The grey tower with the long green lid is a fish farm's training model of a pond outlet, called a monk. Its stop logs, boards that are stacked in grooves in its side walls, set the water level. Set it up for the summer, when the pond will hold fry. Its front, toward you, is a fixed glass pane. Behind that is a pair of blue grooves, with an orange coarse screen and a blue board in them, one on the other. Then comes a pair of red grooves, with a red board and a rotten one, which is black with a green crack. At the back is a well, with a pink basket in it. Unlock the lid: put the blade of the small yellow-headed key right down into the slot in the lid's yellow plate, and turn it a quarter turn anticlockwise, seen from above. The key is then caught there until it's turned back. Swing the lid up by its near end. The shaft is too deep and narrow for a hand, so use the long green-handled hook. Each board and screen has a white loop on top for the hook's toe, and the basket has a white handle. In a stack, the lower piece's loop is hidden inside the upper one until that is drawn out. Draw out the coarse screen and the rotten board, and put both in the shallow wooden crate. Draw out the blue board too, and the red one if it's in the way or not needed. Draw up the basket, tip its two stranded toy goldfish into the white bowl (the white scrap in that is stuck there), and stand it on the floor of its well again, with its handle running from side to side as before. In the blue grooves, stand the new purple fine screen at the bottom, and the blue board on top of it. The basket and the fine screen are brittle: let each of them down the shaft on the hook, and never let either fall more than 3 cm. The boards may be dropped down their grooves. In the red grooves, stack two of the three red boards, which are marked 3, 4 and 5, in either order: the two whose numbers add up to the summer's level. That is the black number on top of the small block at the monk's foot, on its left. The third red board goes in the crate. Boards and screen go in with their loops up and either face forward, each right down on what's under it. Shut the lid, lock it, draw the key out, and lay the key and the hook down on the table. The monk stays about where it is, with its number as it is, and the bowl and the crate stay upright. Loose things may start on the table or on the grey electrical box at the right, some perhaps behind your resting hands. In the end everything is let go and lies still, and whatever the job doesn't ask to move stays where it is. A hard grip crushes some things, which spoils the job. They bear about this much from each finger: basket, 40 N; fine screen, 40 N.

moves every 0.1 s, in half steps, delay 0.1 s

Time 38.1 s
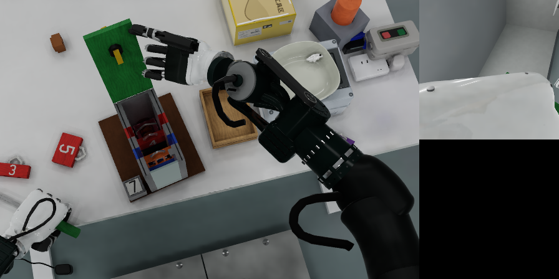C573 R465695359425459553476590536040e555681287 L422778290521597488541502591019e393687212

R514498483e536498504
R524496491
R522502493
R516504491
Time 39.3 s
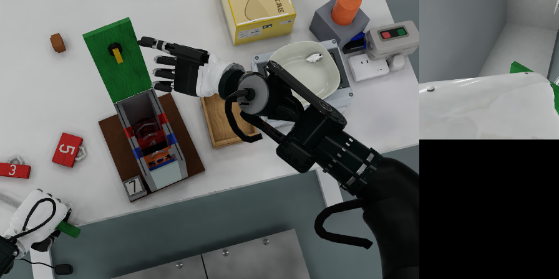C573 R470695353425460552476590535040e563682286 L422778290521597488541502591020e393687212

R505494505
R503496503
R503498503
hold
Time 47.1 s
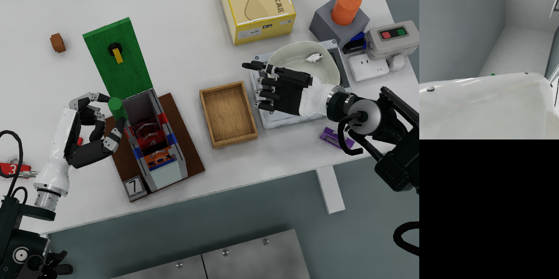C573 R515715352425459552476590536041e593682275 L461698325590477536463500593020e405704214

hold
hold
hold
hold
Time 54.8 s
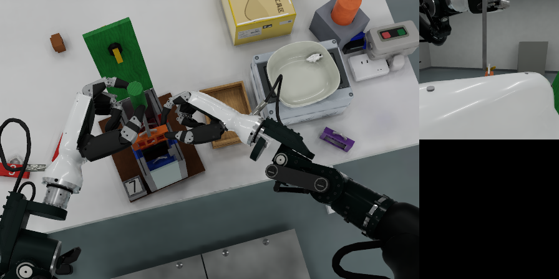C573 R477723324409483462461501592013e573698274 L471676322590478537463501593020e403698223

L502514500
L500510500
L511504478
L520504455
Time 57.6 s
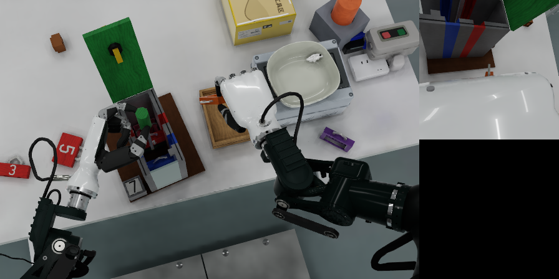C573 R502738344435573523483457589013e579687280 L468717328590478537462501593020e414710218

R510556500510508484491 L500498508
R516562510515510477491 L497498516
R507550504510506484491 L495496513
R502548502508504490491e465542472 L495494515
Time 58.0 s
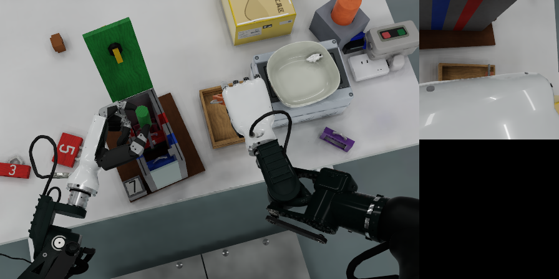C573 R506748347448578534482451585013e573695276 L468717329591479537463501593020e414710219

R505564505509506488491e452548465 L491494521
R504562493502504490491 L494494517
R490550490 L494484511
R491554496 L497474505
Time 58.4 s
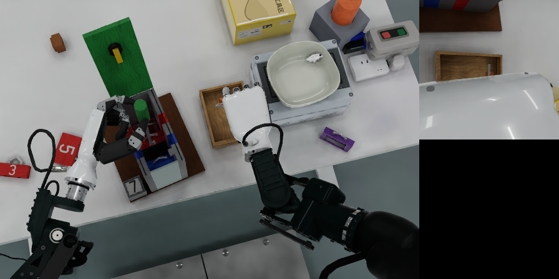C573 R508758348455580540482448583013e566702272 L467717332591478536463501593020e414709221

R493542492498500500530 L497446503
R490514492498500500530 L495428503
R493500496500500502520 L496426501
R494500499500498502505e498508491 L496430501
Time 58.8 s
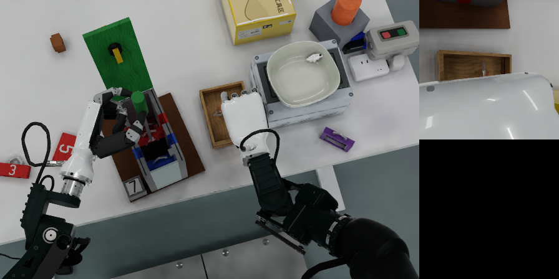C573 R508764348456580540481448583032e560704269 L467707332590478537463502593020e412707221

R494500499 L497424503
R497506493 L500424502
L498428500
R498496502 L496428499
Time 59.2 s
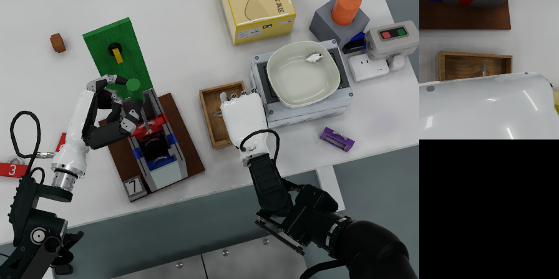C573 R508765347455580540481448583033e560705268 L467694332590479537463502593020e408703223

L498428500
L505456485e496498499
L510478474e499508487
L510492472
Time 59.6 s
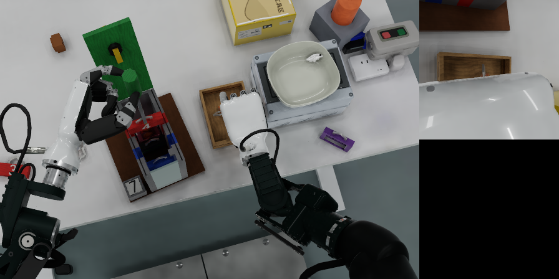C573 R507764348455580540481448583034e560705268 L468684330591478536463501593020e407701224

L506496483
L503498486
L503500486
L505500485
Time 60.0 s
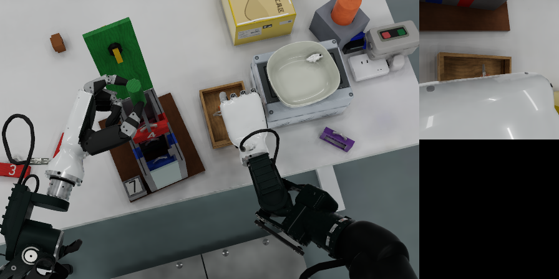C573 R507764348455580540481448583034e560705268 L470683326590478536463501593020e406702222

L505500489
L502500490
L502502490
L502502490
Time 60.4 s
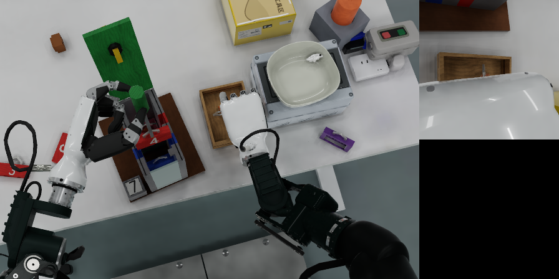C573 R507764348455580540481448583034e560705268 L471683324590478536463501593020e406702221

L504500491
L501500494
hold
hold
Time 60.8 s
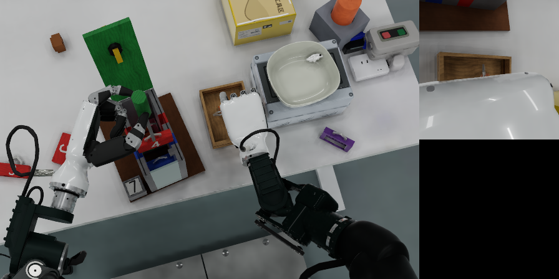C573 R507764348455580540481448583034e561705268 L472683322590478536463501593020e406703220

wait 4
R508476492 L498506502498496500490
R516452485 L498512502498490500490
R518464494 L502520500500494498490
R514490501 L506524499
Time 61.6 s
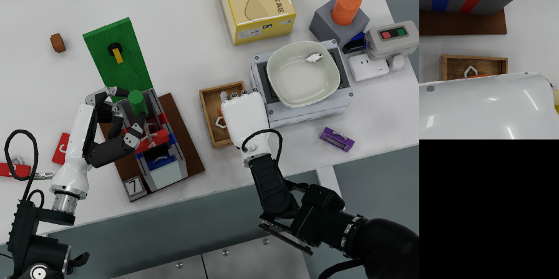C573 R508759346454580539481448583034e567703269 L470685323589478540459501591020e406703219

L502530500
L502530500
L502550498
L502568498
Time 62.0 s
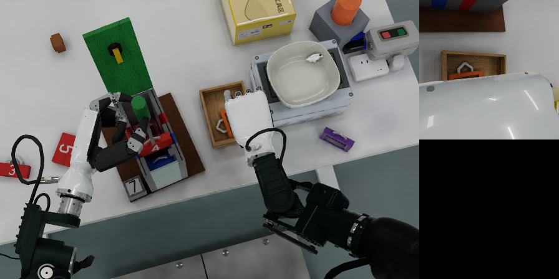C573 R509758346455580540481448583034e569703270 L471691323589477540459501591020e408706217

Re498508491 L502556498
Re498508491 L504554499
R497504495 L504562499500500500490
R496500499 L505556497
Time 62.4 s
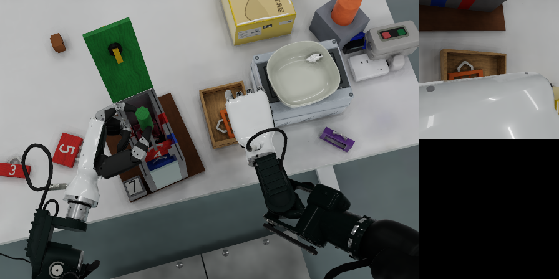C573 R510758346455580540481448583034e569704269 L471702322589478540459500591020e410709214

R498496502 L502542498
L502540498
L502538500
L504530501
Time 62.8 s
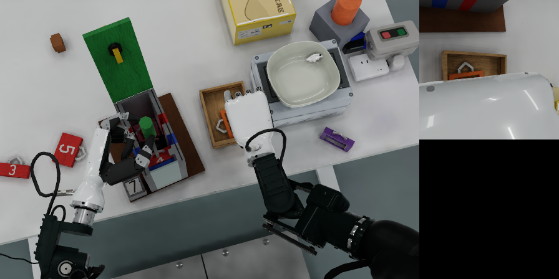C573 R509758346455580540481448583034e569704269 L471711322589478541459501591020e413711212

L504514501
L504506499
L509500488
L514500474
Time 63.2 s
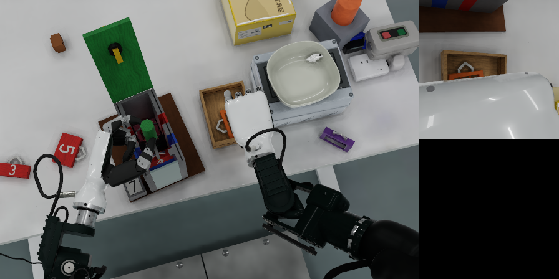C573 R509758346455580540481448583034e569704269 L471714322589478541459501591020e414712212

L511502476
L506502483
L504488493e502504490
L500474498e501500496
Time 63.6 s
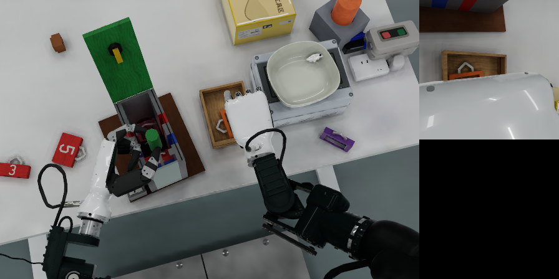C573 R509758346455580540481448583034e569704269 L473714318589478540459501591020e413712209

L500446502
L502436500
L498434502
L498462502
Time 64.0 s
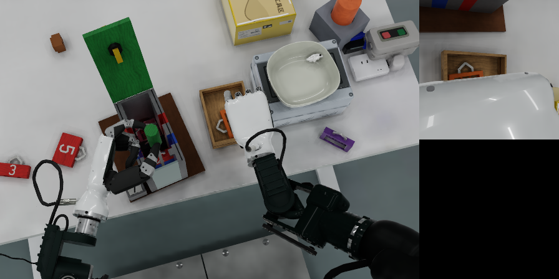C573 R509758346455580540481448583034e569704269 L474705317589478540459502591020e412711210

L498468502
L500468502
L500462502
L498470502
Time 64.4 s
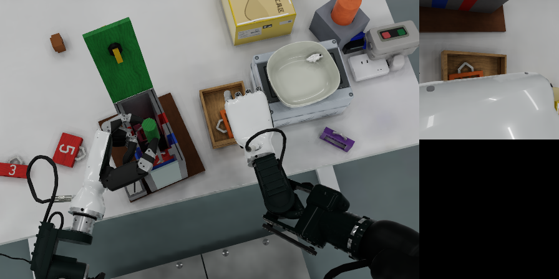C573 R509758346455580540481448583034e569704269 L474699317589478540459502591020e410710211

L498476502e503502503
L498480502e506504501
L502484500
L502486500
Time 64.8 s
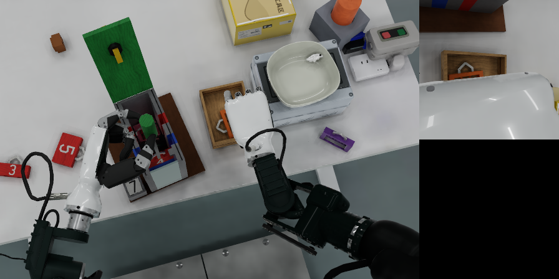C573 R509758346455580540481448583034e569704269 L473695317589478541459501591020e410709212

L502484502
L500482502
L500486502
L500490502
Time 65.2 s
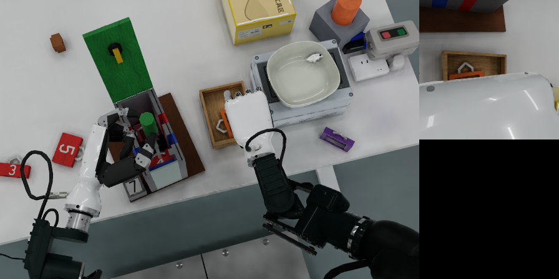C573 R509758346455580540481448583034e569704269 L474692317589478540459501591020e410709213

L498494502
L498494502
L498496502
hold
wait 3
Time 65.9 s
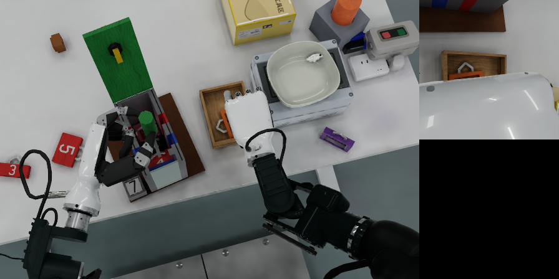C573 R509758346455580540481448583034e569703269 L473692318589478540459501591020e410709214

hold
R486486497489496502500 L488500528502500502490
R473470494480490506500 L476500554
R475462501482490506500 L475498556
R477460501480488506500 L488526534
R470456497476486507500 L494556519
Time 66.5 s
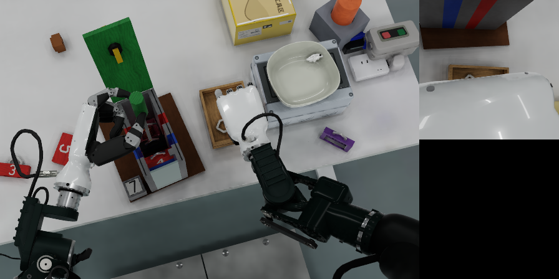C573 R504754343450583525477460589034e573701271 L469692326589478540459500591020e411708218

R479462504485490505500 L500556508
R481466504487492503500 L504558501
R478468499483490504500e502490509 L504566499
R471460500482490506500e500488510 L504582499
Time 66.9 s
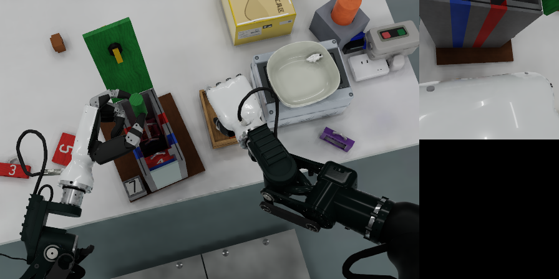C573 R499748342445583508471472592034e575696275 L468702328589478540459499591020e413710217

R474466496478490505500 L505582497
R472462498480488506500 L507582497
R473460502482490506500 L507580497
R467456499476488507500 L507562497
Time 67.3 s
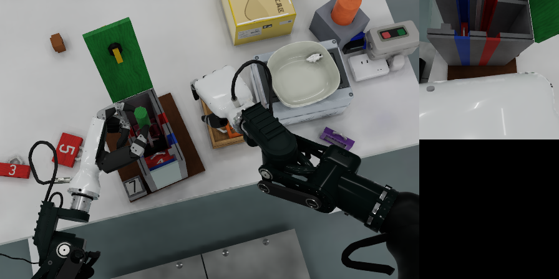C573 R493741340442581490465485592034e573693278 L468718328589478540458499591020e417713216

R461450500472484508500 L507546497
R455444498471484510500 L507524497
R455444498472484508500 L507516495
R453446498472484508500 L503516505
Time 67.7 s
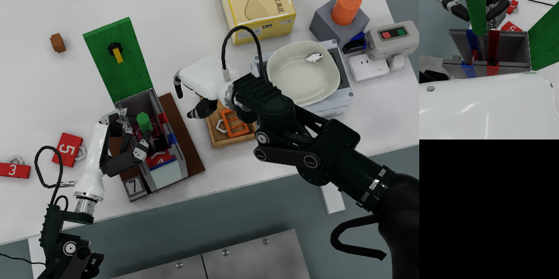C573 R485733338440572466455504589034e569687283 L468723328589477540458498591020e420714216

R451444499471484510500 L499516512
R469462501484490507500 L494516519
R487480505 L489516522
R498496502 L493506515
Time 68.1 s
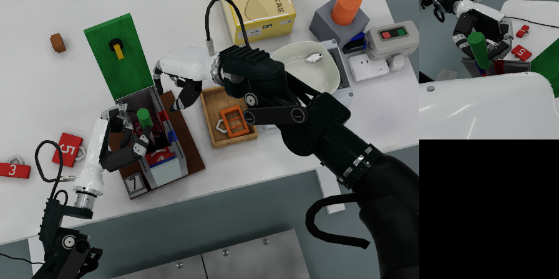C573 R478724338440563450446515583034e561681287 L468723332589477539460498592020e420714218

L495494505
L496466501
L496438499e469482501
L500436498e471482504
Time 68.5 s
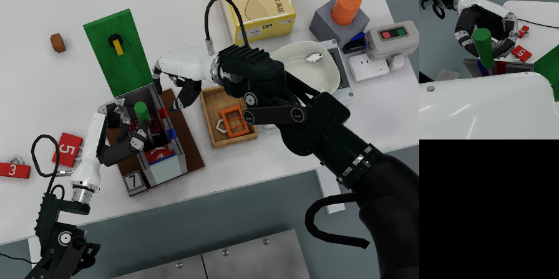C573 R478724338440563450446514583034e561681287 L466717333589478541458501591020e418712219

L502436498
L502432498
L500434500
Re503490505 L500434498
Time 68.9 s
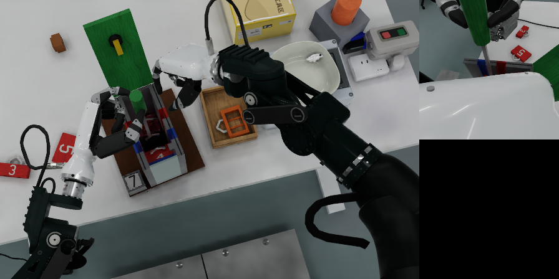C573 R478724338440563450446514583034e561681287 L467706332589478540459501591020e413709220

Re503488505 L500434498
R505496505 L500436500
L500462500
L500470500
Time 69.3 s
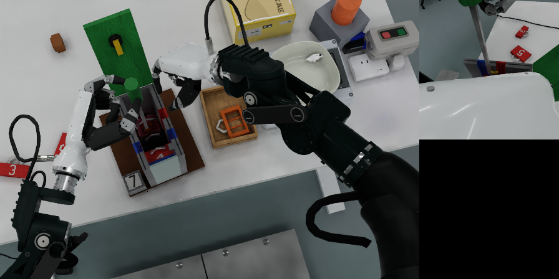C573 R478724338440563451446514583034e561679287 L467694332589478540459500591020e411706222

L500470500
L500466500
L500474500
L500480500
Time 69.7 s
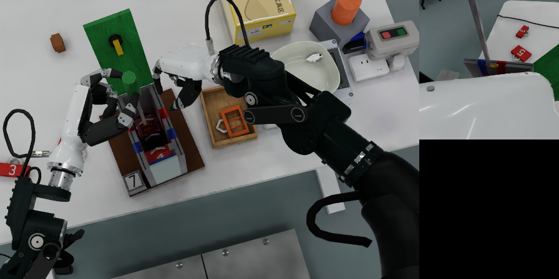C573 R478724338440563450446515583034e561679287 L467689332589478540459500591020e409704223

L500484500
L500486500
L500488500
L500488500
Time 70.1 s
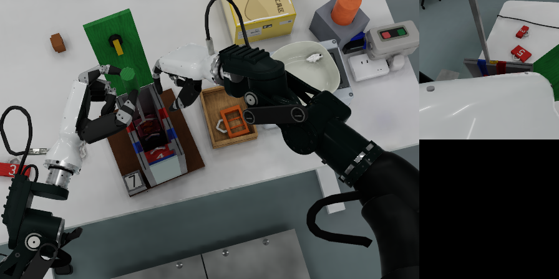C573 R478724338440563450446515583034e561679287 L467686332589478540459500591020e409703224

L500488500
L500488500
L500494500
hold
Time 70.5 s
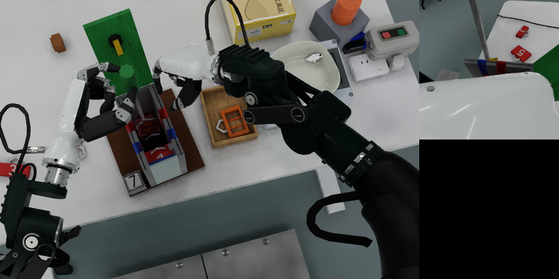C573 R478724338440563450446515583034e561679287 L467684332589478540459500591020e409702225

hold
hold
R498486498493504515500
R499470496487506530500
R505470495484508533505
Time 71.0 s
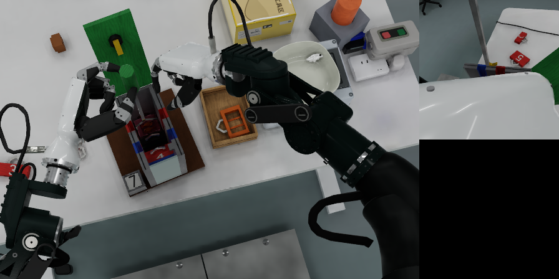C573 R477721337435557450446513583034e562680287 L467684332589478540459500591020e408702225

R505472495484508533505
R503472495484508533505
R504472493484508533500
R504472493484508535500
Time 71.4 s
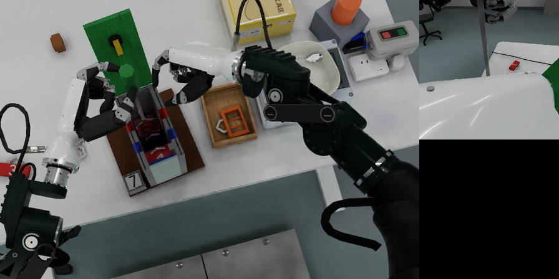C573 R477714337421533449448508585037e567684284 L467684332589478540459500591020e408702225

R504472493484508535500
R502474492484506533500
R502472492484506533500
R499472494484508535505
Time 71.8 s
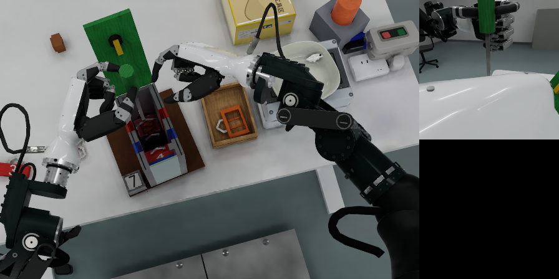C573 R477706336413507451451505587037e570690281 L467684332589478540459500591020e408702225

R498472491484508535505
R496472489484506535500
R496470489484506535500
R494470489484506535500e496522483
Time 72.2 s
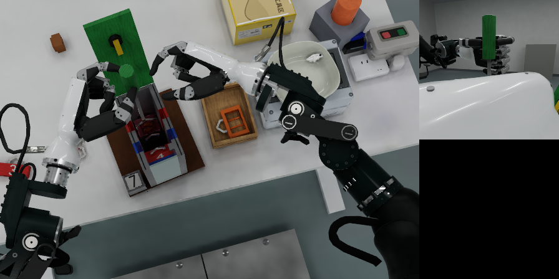C573 R477699335412479457455502589039e570695277 L467684332589478540459500591020e408702225

R492468488484506535500e494520482
R483476486491504521500
R475484484496502509500
R475486484
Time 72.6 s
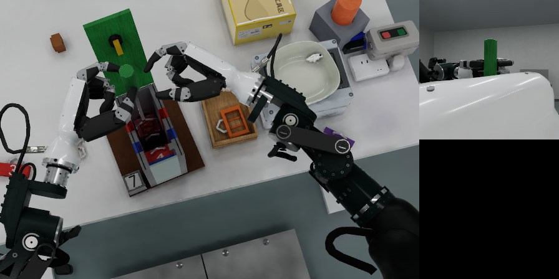C573 R474692333416460462459501591039e568698274 L467684332589478540459500591020e408702225

R478488487
R483490492
R487492493e498492508
R489494495e502490509
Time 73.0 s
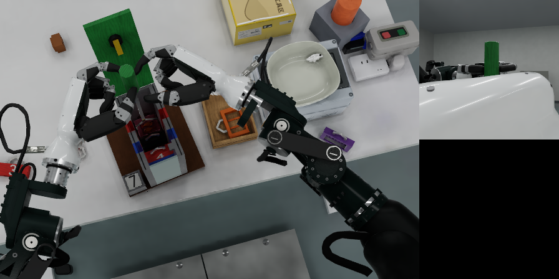C573 R471691331417459463459501591039e567699274 L467684332589478540459500591020e408702225

R493492496
R492492498
R491494496
R489494494
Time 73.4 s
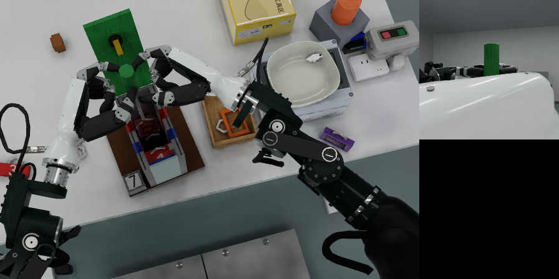C573 R469689330417459463459501591039e567698275 L467684332589478540459500591020e408702225

R491496494
R495498497500498502460
R498500500500500502460e503492507
R498500498500500500483e505494505
